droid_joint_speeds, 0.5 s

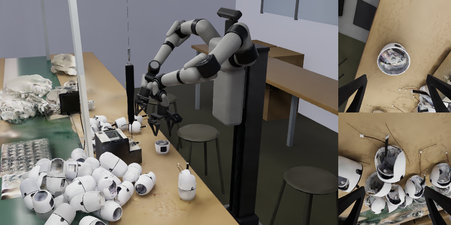R joints -49 80 -76 -116 -61 -11 -32, 374 -270 120, 38 5 -92, 38 90 21, 89. L joints -65 25 -83 -99 -105 -68 -11, 339 25 116, 2 -1 -100, 91 40 1, 89. Camera 930 1692 857, -33 -88 -34, -94 35 0

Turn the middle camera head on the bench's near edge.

[0.02, -0.02, 0.00, 0.02, -0.06, 0.02, 0.02, 0.00, -0.01, -0.07, -0.03, 0.06, 0.04, 0.03, -0.03, 0.00]
